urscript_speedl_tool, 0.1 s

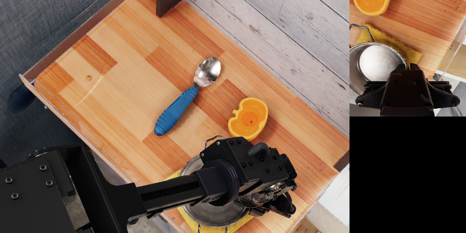R 94 733 146, 2 100 0, 91 -2 -40, 8. Camera 771, 0 94 34, 100 0 0

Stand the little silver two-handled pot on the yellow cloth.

speedl(in_tool([0.000, 0.000, 0.000, 0.00, 0.00, 0.00]), a=5)
rq_move(129)
